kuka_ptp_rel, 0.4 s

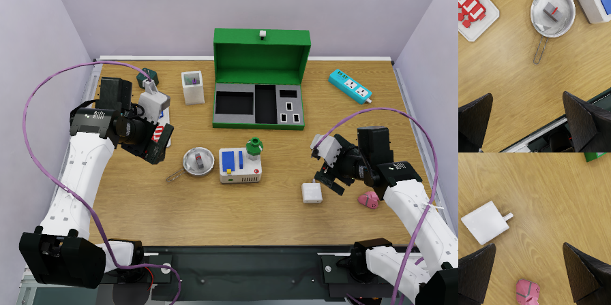R joints 9 56 40 -36 -20 -52, 249 -234 117, 51 43 -75, 83 -46 31, 79. L joints -6 72 74 -64 14 22, 262 253 203, 43 -30 -85, -52 -85 3, 82. Camera -172 50 947, 49 0 -87, 0 -100 0

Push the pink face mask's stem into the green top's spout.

R: PTP_REL {A1 -2.99, A2 10.83, A3 4.84, A4 -13.90, A5 16.50, A6 -18.89}
R: GRIP(79.5)
L: PTP_REL {A1 3.76, A2 -3.92, A3 -2.24, A4 1.74, A5 -3.49, A6 -6.25}
L: GRIP(82.5)
